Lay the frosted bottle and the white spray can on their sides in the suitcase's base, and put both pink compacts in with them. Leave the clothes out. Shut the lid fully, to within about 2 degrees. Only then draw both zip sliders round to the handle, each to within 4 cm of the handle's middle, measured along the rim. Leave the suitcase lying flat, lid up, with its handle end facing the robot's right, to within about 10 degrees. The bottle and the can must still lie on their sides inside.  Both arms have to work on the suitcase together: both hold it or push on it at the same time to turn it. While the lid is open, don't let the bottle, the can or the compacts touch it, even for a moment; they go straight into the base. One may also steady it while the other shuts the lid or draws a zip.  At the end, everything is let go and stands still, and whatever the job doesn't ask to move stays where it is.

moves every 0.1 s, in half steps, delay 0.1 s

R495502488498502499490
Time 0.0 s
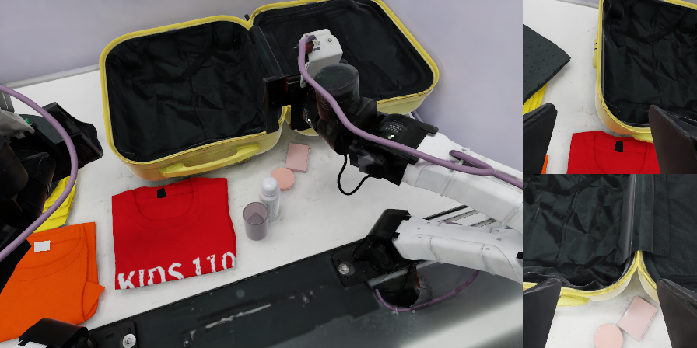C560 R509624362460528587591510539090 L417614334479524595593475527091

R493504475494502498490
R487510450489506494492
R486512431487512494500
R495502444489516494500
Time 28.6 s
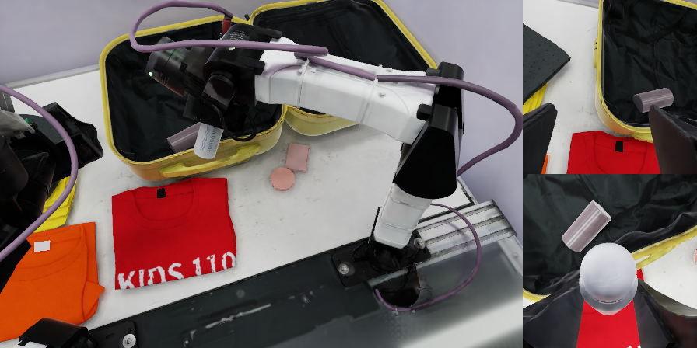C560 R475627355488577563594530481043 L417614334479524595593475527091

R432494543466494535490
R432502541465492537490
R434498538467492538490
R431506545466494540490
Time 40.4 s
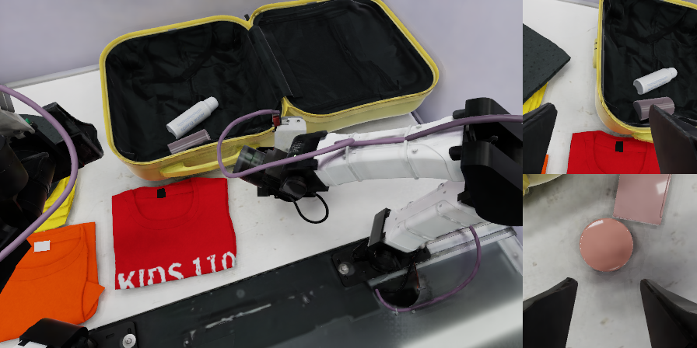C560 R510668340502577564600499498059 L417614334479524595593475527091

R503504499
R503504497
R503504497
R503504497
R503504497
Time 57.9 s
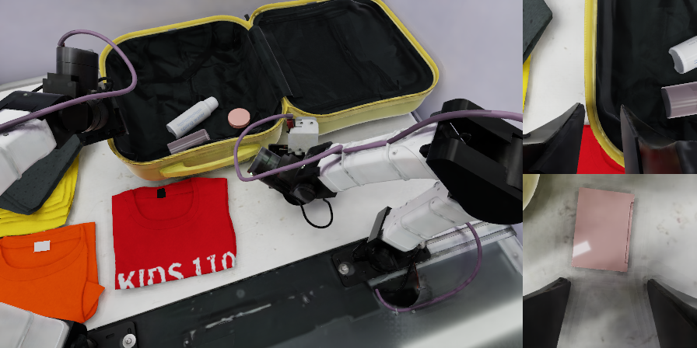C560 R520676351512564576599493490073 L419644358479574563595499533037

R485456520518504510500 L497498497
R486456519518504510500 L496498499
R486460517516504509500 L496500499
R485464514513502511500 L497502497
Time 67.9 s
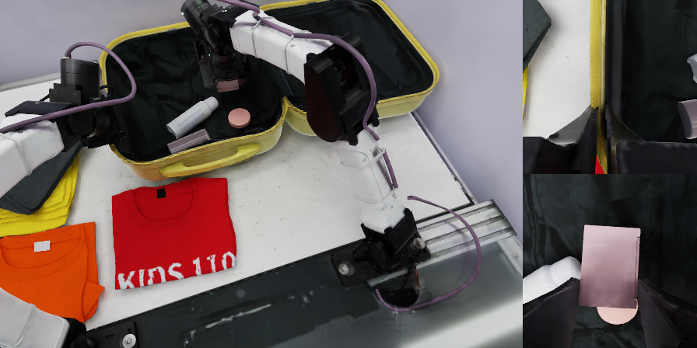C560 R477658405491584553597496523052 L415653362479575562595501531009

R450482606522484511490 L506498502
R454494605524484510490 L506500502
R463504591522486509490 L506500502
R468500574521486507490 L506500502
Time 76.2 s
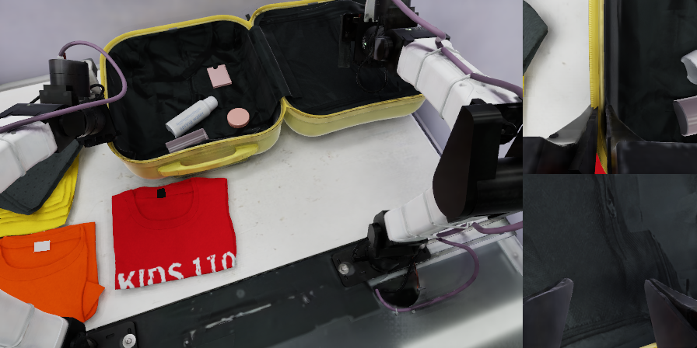C560 R554635402500558582600499500068 L414653363485575565596496528009

R576510486513500498500 L439500487494506511492
R566508490509502497500 L442500486494506511492
R561506492511500497500 L438500483494504513492
R559508492511498497500 L435500481491504514492
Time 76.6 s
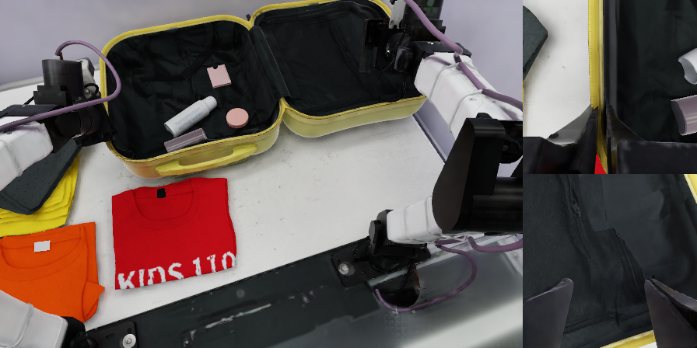C560 R566635400504554584600500495068 L413652364487574566596493526010

R574516484511500497500 L433500481491504514492
R562514488509502497500 L433500479491504516492
R558512489511500497500 L431500478491502516492
R554514490513498498500 L432500476490502518492
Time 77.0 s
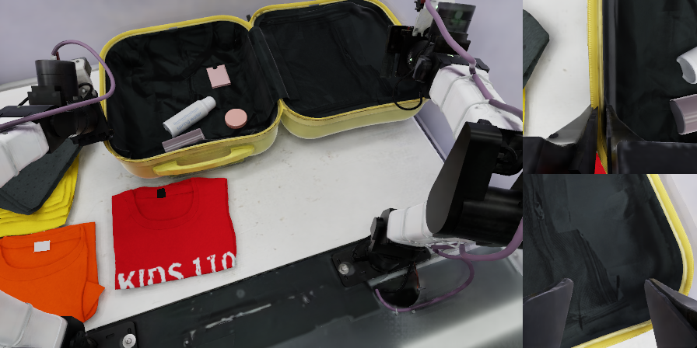C560 R577637397508551586600500490068 L412652364490574567597492524010

R561520486513498498500 L432500476490502518492
R558516489511500497500 L432500476490502518492
R542512494509498497500 L432500476490500518492
R528510496509496497500 L434500475490500518491
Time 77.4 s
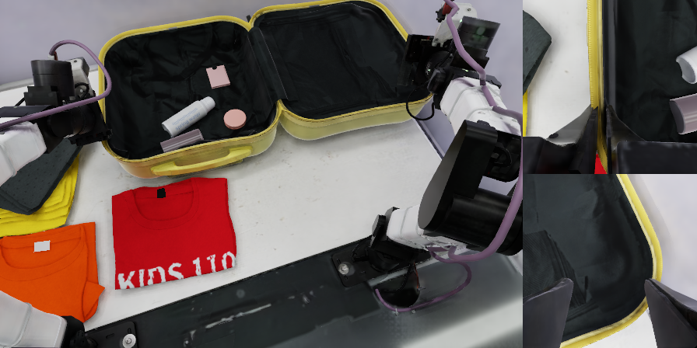C560 R587639394511547587599501487068 L411652364491573567597491523010

R527516494508496496500 L434500475490500520491
R528520492505498497500 L436500476490500520491
R523516495505496497500 L434500475490500520491
R517514499505496497500 L434500475490500520491
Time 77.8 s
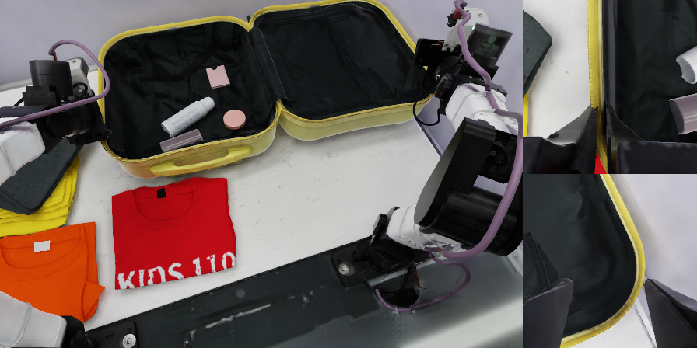C560 R592640393512545589599501485068 L411652364491573567597491523010

R513516498503496497500 L439502474490500518491
R514520496 L449502475490498518491
R514522496501496498500 L457502476490498518491
R514524496 L463502478491496516492
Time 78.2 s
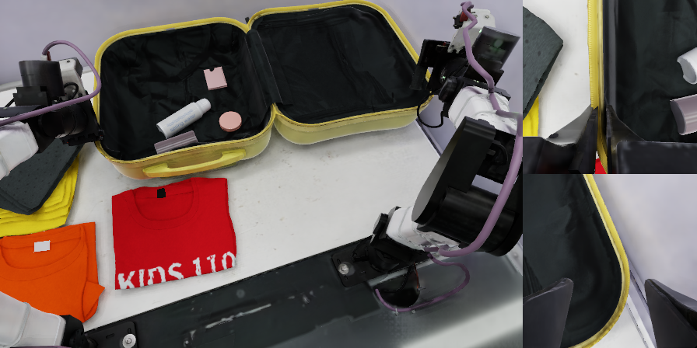C560 R594640393513542590599501485068 L408652364491573567597492521010

R507524498 L469502478491496514492
R503524499 L473502479492496512492
R500524500 L477502480493496510492
R500524500 L480500483493494510492
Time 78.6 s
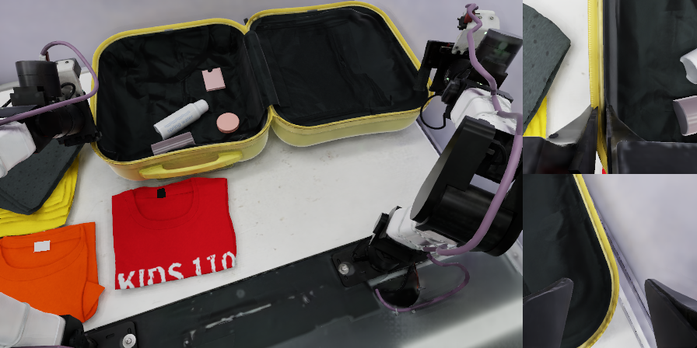C560 R596639392513541590599501485068 L406652364490574567598495520010

R500526500 L482500484493494508492
R500526500 L485500487494494506492
R500524500 L489500488494496505492
R500516500 L490500491497496503492
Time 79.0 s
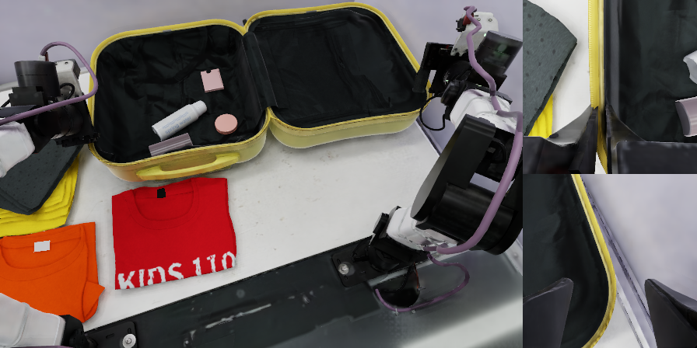C560 R595641392512542590599501486068 L405652363488574566598498520009

R500504500 L492500491497496503492
L492500491
L494500494
L495500494
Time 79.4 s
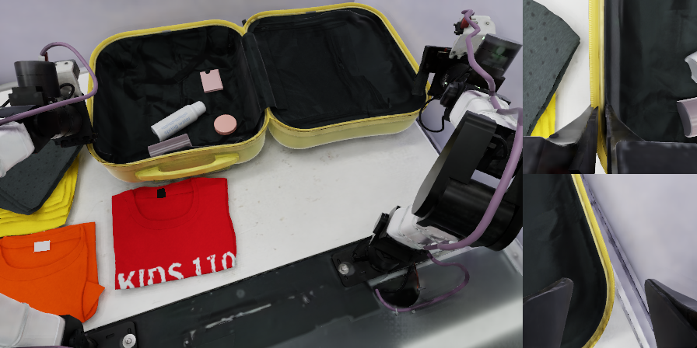C560 R596643392512542590599500487068 L404652362487574566598499521009

L495500494
L497500495
L497500497
hold
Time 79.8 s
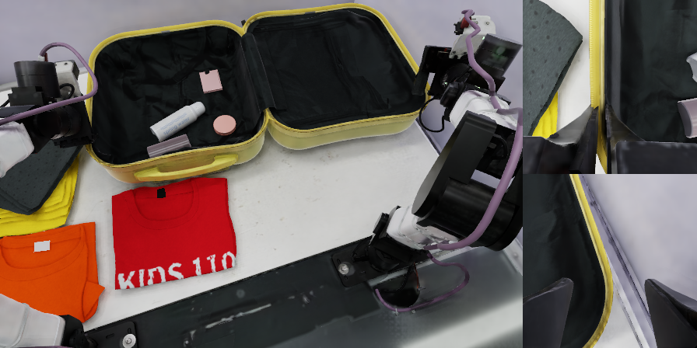C560 R596643392512542590599500487068 L404652362486575565598500521009

hold
hold
hold
hold
R498500499500498500462 L504500501
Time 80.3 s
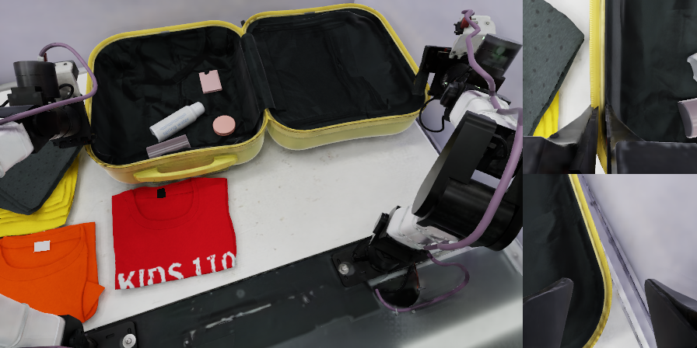C560 R596643392512542590599500487068 L403652362486575565598500522009

R496500501500494500462 L506500502
R492504504500490500473 L510500503
R490508505500486500500 L513500504
R487514508500484500500 L515500505
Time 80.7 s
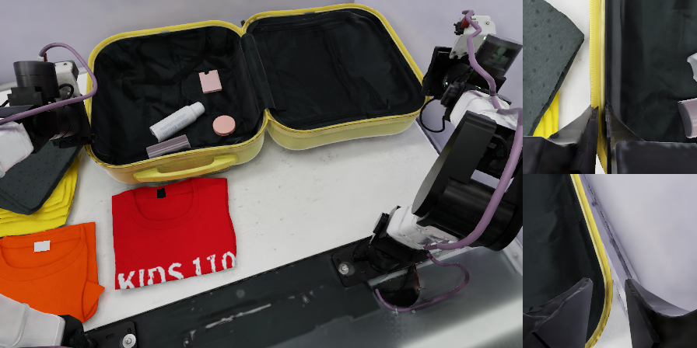C560 R595642392510542590599500489030 L403652362486575565598500522009

R488522511500484500500 L517500505
R492530512500488500500 L517500505
R494534513500492500500 L517500505
R497526510 L517500505
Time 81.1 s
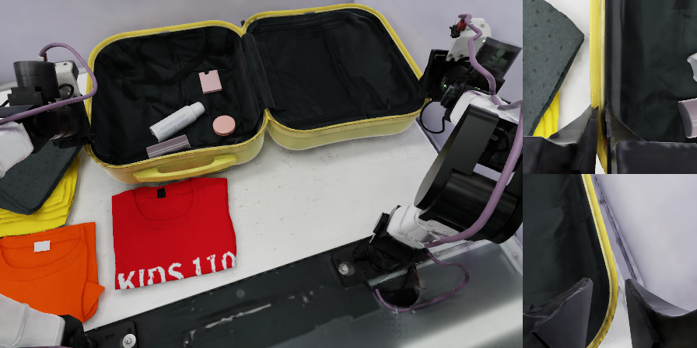C560 R594645393504542590600501495030 L403652362486575565598500522009

R498520512 L517500505
R498514512 L517500505
R498518512 L515500507
R495518509 L513500506
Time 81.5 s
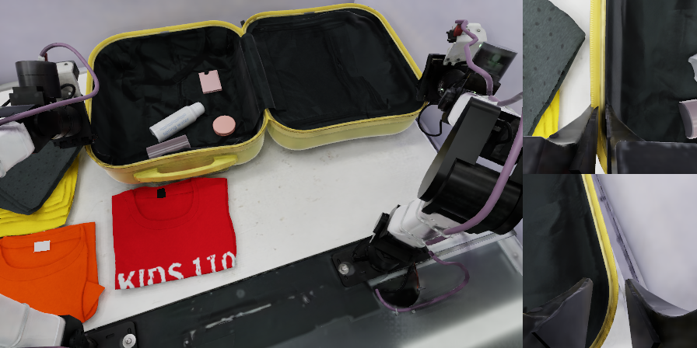C560 R594648394504542590600501495030 L403652361484575564597501523009

R495518509 L510500507
R496516511 L510500507
R497514510 L510502507
R498516508 L510502507
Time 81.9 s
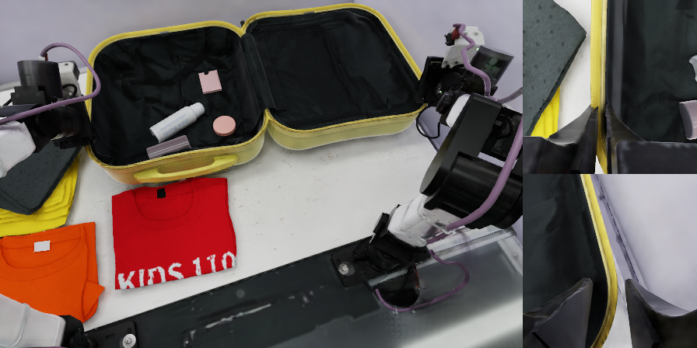C560 R594651395504542591600501495030 L403652361483575563597502524009

R496514507 L508500507
R496510507 L508500507
R496508505 L508500507
R496508505 L508500507
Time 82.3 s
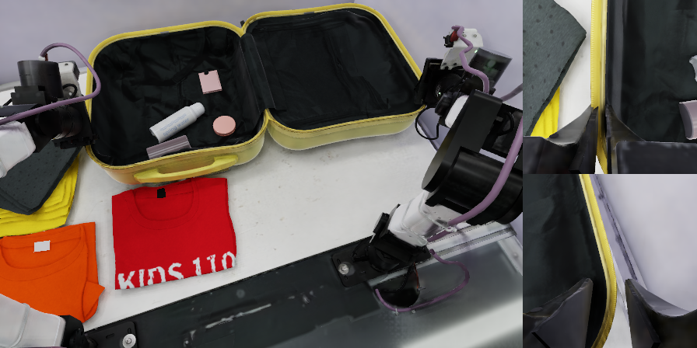C560 R595652395504542591600501495030 L403652361483576563597502524009

R495508503 L508500507
R495508503 L508500507
R495504503 L508500507
R497500503 L508500507
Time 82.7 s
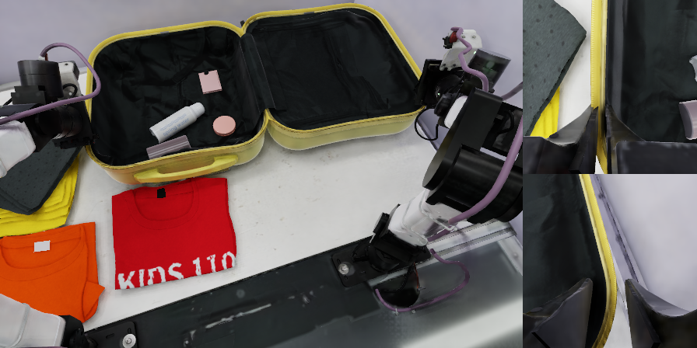C560 R595653395504542591600501495030 L403652361483576563597502524009

L508500507
L508500507
L506500506
L506500506
L505500506
L505500506
L505500506
L505500506
L505500506
L505500506
L505500506
L505500506
L505500506
R500498500500500500470 L505500506
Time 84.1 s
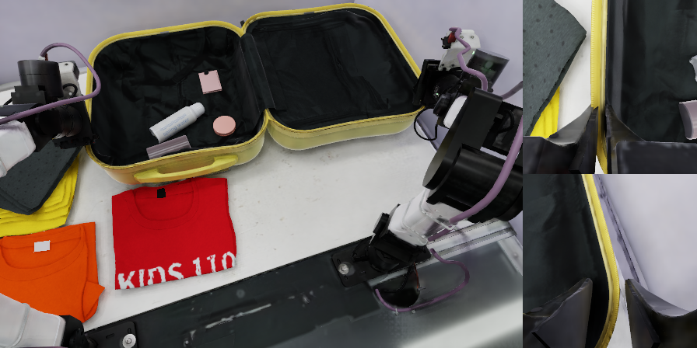C560 R594653395503542591600501496030 L403652361483576563597502524009

R500498500500500500470 L505500506
R500498500500500500481 L505500506
R500500500501496498493 L505500506
R498500499501496498494 L505500506
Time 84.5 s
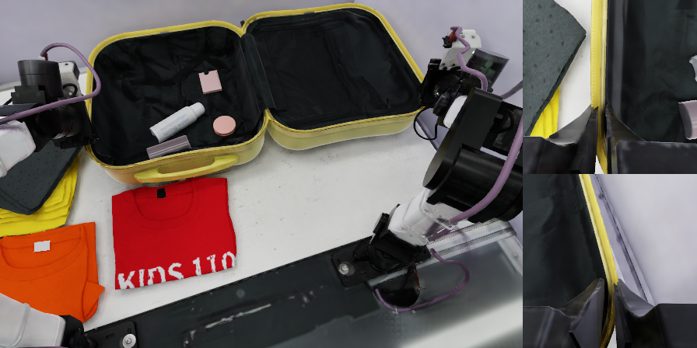C560 R594653396504542591600502494007 L403652361483576563597502524009

R498500499501496498494 L505500506
L505500506
L505500506
L505500506
R496500501 L505500506
R496500501 L505500506
R496494501501496496495 L505500506
R496490501 L505500506
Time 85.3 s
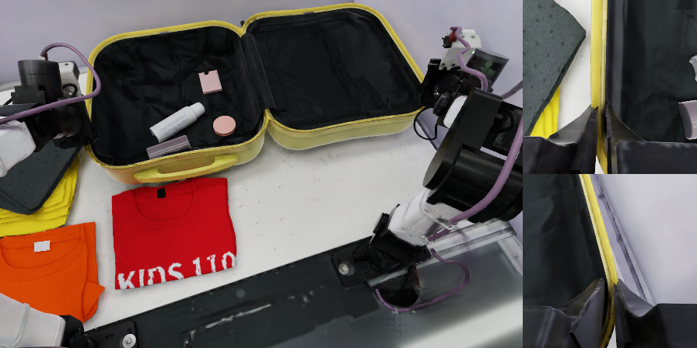C560 R594653396504542591600501495007 L403652361483576563597502524009

R494474498502496492495 L506500506
R497460497504498489495 L506500506
R497442497504498482495 L506500506
R495424496507500479495 L508500507
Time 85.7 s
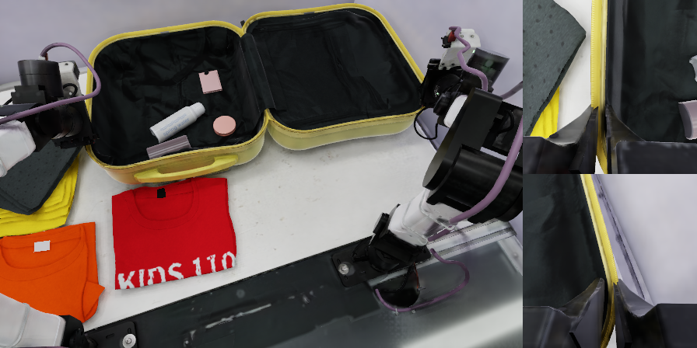C560 R595653395504544590600499496007 L403652361483576563597502524009

R492402498510500474494 L509500505
R490384499515500473494 L509500505
R485372495516502469494 L509500505
R480366491516502469494 L509500505501504498492
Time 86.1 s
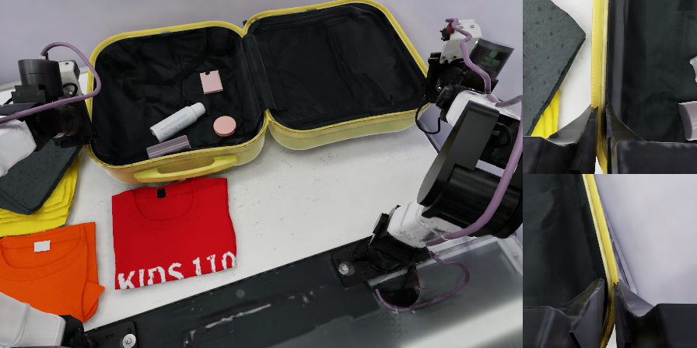C560 R595645394508543590599489496007 L403652362483576563597502524009

R481388494516502476494 L510500503
R476388488516502476494 L510500503
R471388485514502475494 L510500501
R469386484514502475494 L510500501501504496492
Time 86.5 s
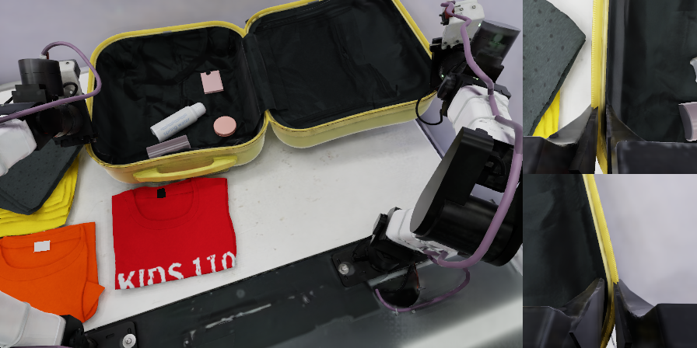C560 R594633392515539591597476494007 L403652362483575564597502523010

R463376478515500473494 L510500501501506496492
R458378474515502473494 L510500501501506496492
R458386472514500475494 L508500501499506496492
R451386470514502475494 L509500499499506496492
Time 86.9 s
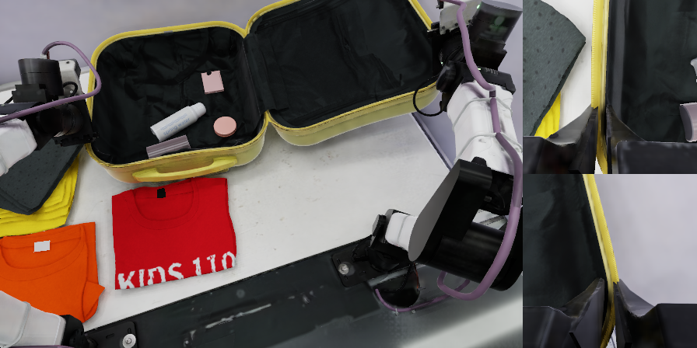C560 R591621391521534592593463493007 L403652363483575564597503522010

R448388467514500475494 L509500499499508496492
R448396467514500477494 L509500497499508496492
R443398463514500477494 L509500497499508496492
R439400462511500478494 L509500497499508496492
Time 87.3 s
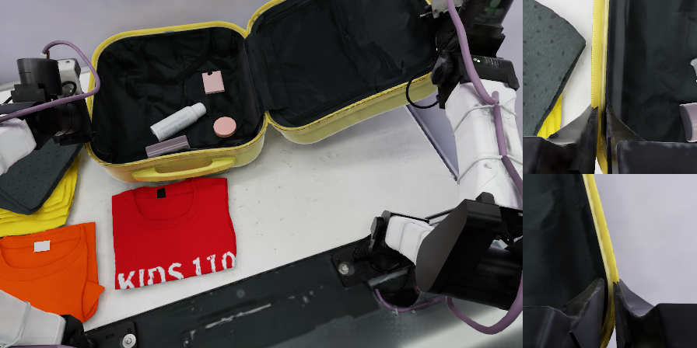C560 R587608388526527593586450490007 L403652363484575565598503521010

R441406462510500480494 L509500497497508495492
R437410461509500480494 L510500495497508495492
R434418456509502480494 L510500495497508495492
R438426457508502482494 L510502495497508495492
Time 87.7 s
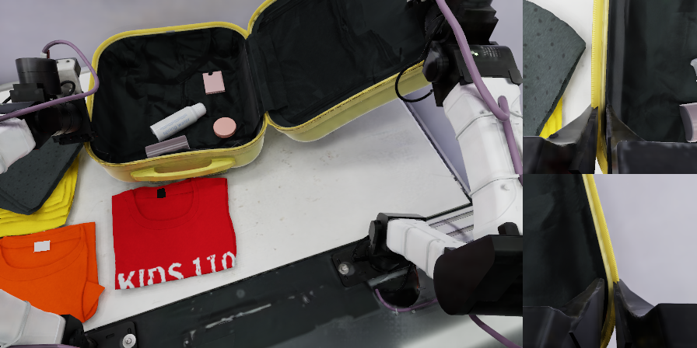C560 R578593385531518593577437487007 L402652364485574565598503520010

R437430455506502481494 L513500493497508495492
R437438455504502482494 L511500493497508495492
R441448456501504484494 L511500493497508495492
R438450457501504484494 L511500491497508495492
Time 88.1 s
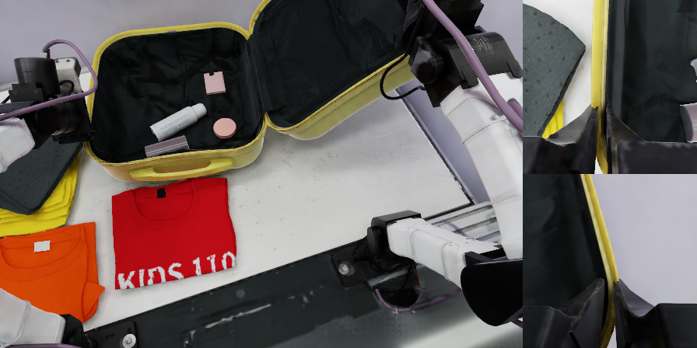C560 R569582381532510594569429484007 L402652364486574566598503518010

R440458458498506480494 L511502491495508494492
R445466462496508480495 L512502489495508494492
R443468463495508482495 L510502488495506494492
R440470464496508480495 L510502488495506494492
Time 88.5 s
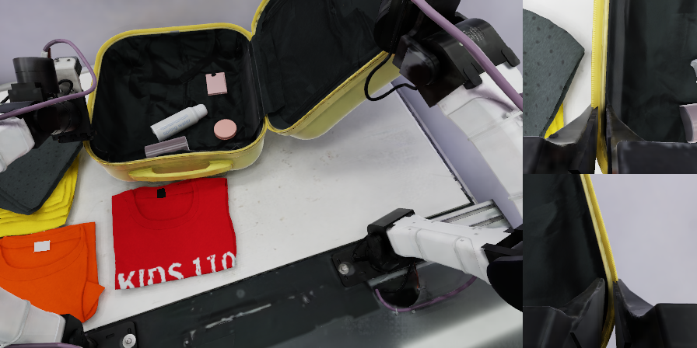C560 R559572377532503595561423482006 L402652365487574566599503516010

R441474469495508482495 L511502487495506494492
R434474469495506482495 L511502487495506494492
R431476468495506482495 L509502486494506494492
R434480471497506484495 L509502486495506494492
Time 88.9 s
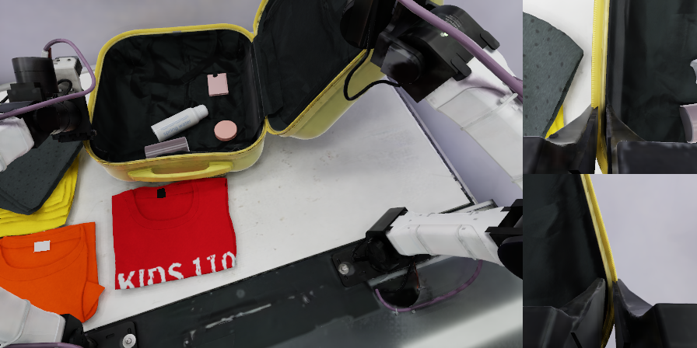C560 R547564373533498594552417480006 L402652365488574567599502514010

R429482471497504484496 L508502488495506494492
R427484473495502484496 L508502488495504496492
R426486475494502486496 L506502487495504496492
R420488475494500486496 L506502487494504498492
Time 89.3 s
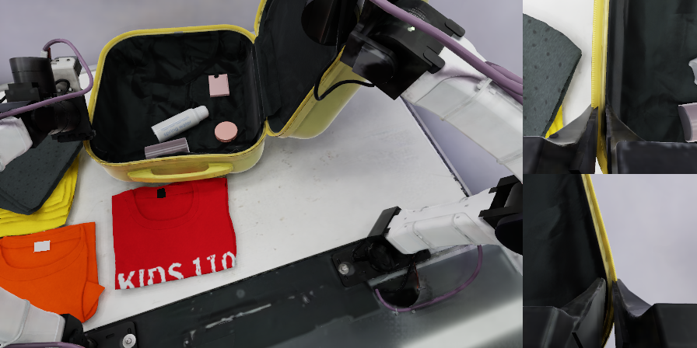C560 R537559371532496595547414480005 L403652365490574567599501513009

R416492475494498486496 L506502489
R419494477495496488496 L506502489
R413496477495494488496 L505502491
R407498477495492490496 L505502491
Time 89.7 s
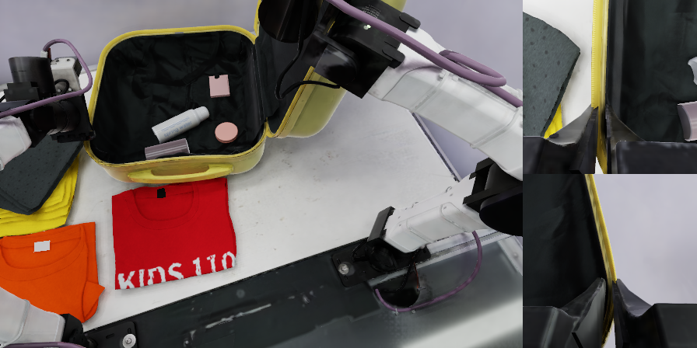C560 R526555369529494595539410482005 L403652365491574566599501513009

R407500477494492492496 L504500493
R401504475495492490496 L504500495
R401510475493492489495 L504500495
R409512475493494489495 L504500495
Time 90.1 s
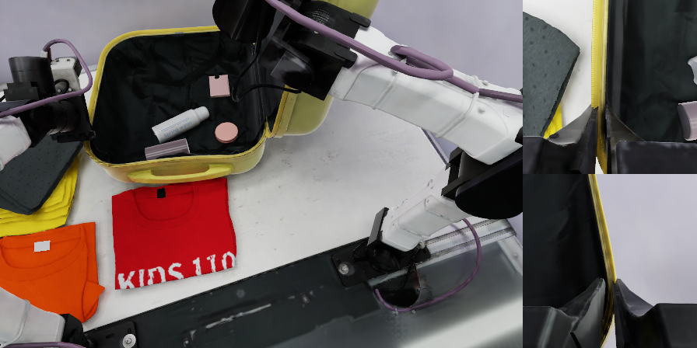C560 R513552368524493597533407485007 L403652365491575566599500512009

R405518474492494487495 L504500495
R403522474490494484494 L503500497
R412524474490496486494
R408530471488496484494
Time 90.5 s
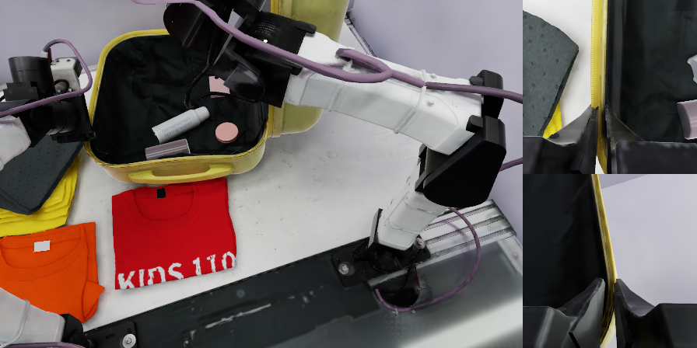C560 R499551367518492598525404487008 L403652364492575565599500512009

R410534472488498484494
R419536472488500484493
R415540471488500484493
R415542471487500481493
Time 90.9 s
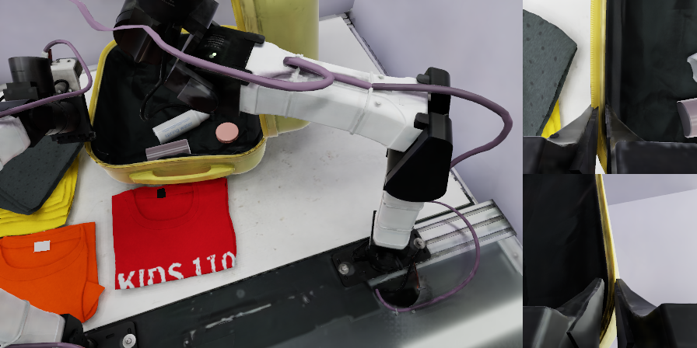C560 R485553365512491599514402489009 L404652364493576565599500512009

R426542470486502483493
R424546470485502481492
R426548470486504479492
R444544472485506481492
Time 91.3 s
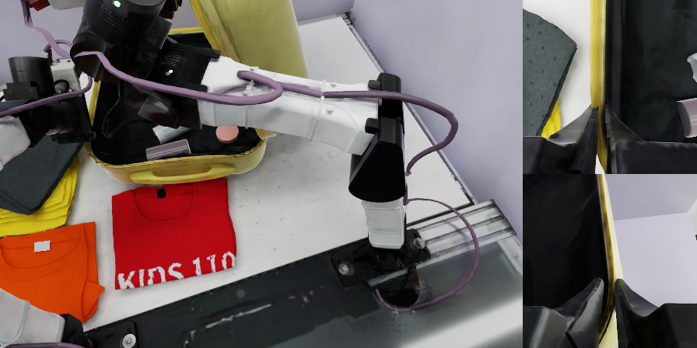C560 R471556364507491599507401490010 L404652364493576565599500512009

R450544472486506483492
R462540473486508485491
R468536475487510488491
R481532475488510490491
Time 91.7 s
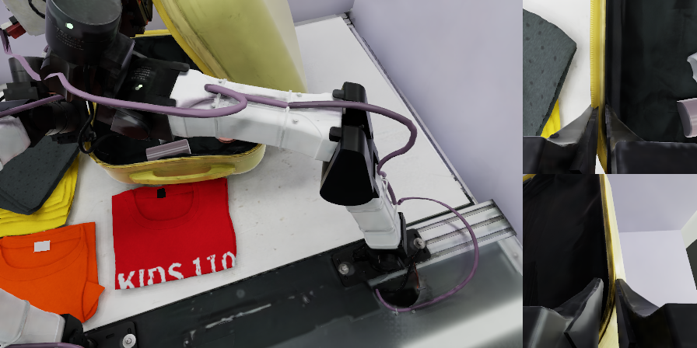C560 R460560363503492600499400492010 L404652364493576565599500512009

R489528475489510494491
R497524478489512494491
R498522479489512494491
R498522479489512494491
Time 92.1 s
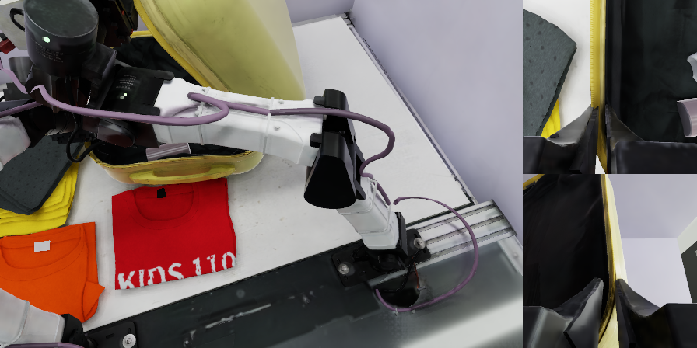C560 R454563362501492600496400492011 L404652364493576565599500512009

R503518478490512497491
R509516480490512499491
R509514478490512499491
R509514478490512499491
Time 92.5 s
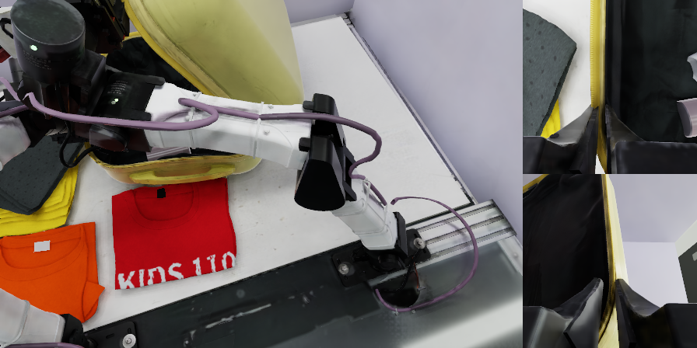C560 R451565362500492600493401492011 L404652364493576565599500512009

R509514478492512499491
R513512479491512501491
R519508479492512504491
R521506479492512504491
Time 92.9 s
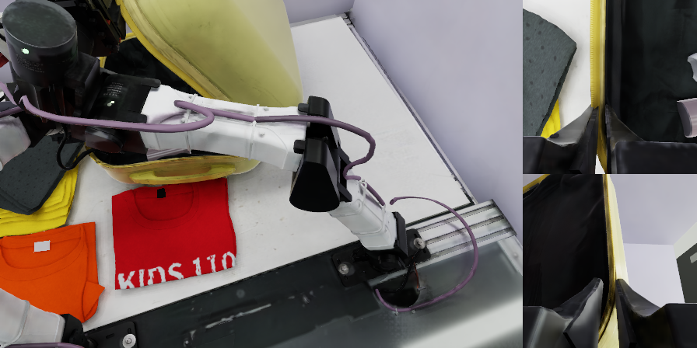C560 R450566362500493600491401493011 L404652364493576565599500512009

R523506480492512504491
R523506480492514504491
R521506481492512504491
R521506481492512504491
R521506481492512504491
R520506483492512504491
R520506483492510504491
R516508484493510502491
